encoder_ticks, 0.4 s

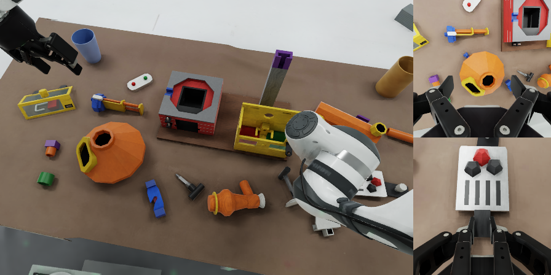R joints 1 7 22 -134 -41 120 137, 454 -334 15, 4 -58 -82, -100 -10 2, 25. L joints -1 -21 2 -120 -14 105 10, 478 390 299, 11 -23 -97, -6 -97 23, 88. Camera 140 4 763, 45 8 -89, 19 -98 1
2057,2129,2303,520,1579,3408,3602,25,2035,1813,2069,682,1888,3246,2160,88

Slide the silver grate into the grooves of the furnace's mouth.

2055,2115,2305,517,1589,3402,3591,0,2035,1812,2069,681,1889,3246,2159,88
